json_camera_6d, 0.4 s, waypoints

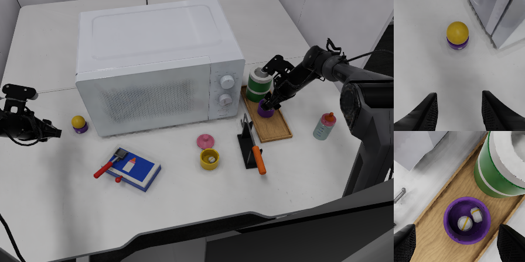R 233 -100 948, -30 32 90, 65 -61 44, 74. L -401 -2 806, 11 10 99, 98 18 -13, 39. Camera 796, 0 -59 -80
{"right": {"position": [0.233, -0.100, 0.948], "rotation": [-0.694, -0.720, 0.024, 0.653, -0.615, 0.443], "gripper": 0.074}, "left": {"position": [-0.401, -0.002, 0.806], "rotation": [0.187, -0.979, 0.079, 0.976, 0.176, -0.126], "gripper": 0.039}}

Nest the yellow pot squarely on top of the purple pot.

{"right": {"position": [0.152, -0.040, 0.861], "rotation": [-0.684, -0.726, 0.070, 0.672, -0.590, 0.448], "gripper": 0.074}, "left": {"position": [-0.400, -0.002, 0.806], "rotation": [0.186, -0.979, 0.078, 0.977, 0.176, -0.125], "gripper": 0.040}}
